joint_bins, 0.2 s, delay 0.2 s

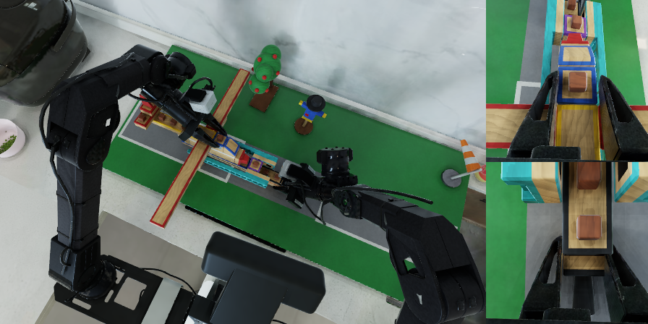R joints 30 120 -74 1 27 -53, 358 -24 46, 5 69 -72, 100 -7 0, 31. L joints -5 119 -108 66 -56 84, 379 157 161, -14 -84 -52, -98 5 19, 31. Camera 179 19 740, 27 10 -96, 35 -94 0

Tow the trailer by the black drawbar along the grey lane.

125 126 131 128 130 126 0 125 132 122 130 127 123 0
